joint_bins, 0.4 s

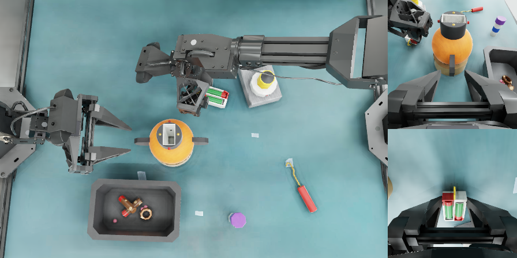R joints -11 41 -18 0 73 5, 95 -3 19, -6 -20 -98, 96 -29 0, 37. L joints -10 -14 77 -15 -38 4, -30 166 98, -3 -89 -45, -100 -1 8, 39. Camera -151 35 781, 20 -2 -98, 0 -100 2

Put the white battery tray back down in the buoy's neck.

128 128 128 128 128 128 0 130 144 123 132 119 128 152
